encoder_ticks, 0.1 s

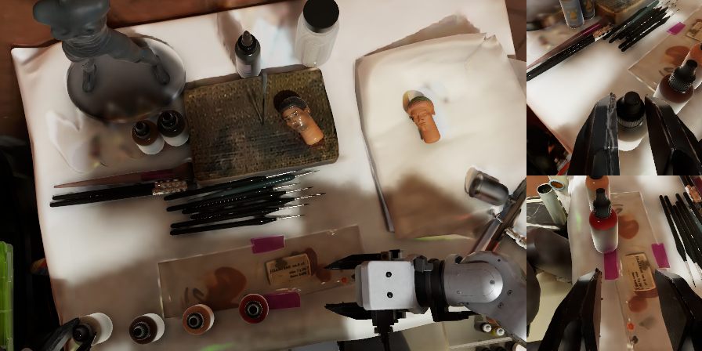R joints 2 -62 23 -41 27 17 39, 142 -52 92, 9 83 -54, 99 -11 -1, 37. L joints 38 30 44 -20 -23 2 -74, 133 239 95, 64 -62 -45, -70 -72 -1, 20. Camera 154 29 870, 16 -2 -99, -15 -99 0
2070,1338,2308,1584,2358,2246,2494,37,2477,2384,2549,1822,1782,2069,1207,20

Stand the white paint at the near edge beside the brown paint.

2070,1338,2308,1584,2358,2246,2494,38,2472,2368,2531,1867,1808,2023,1195,0
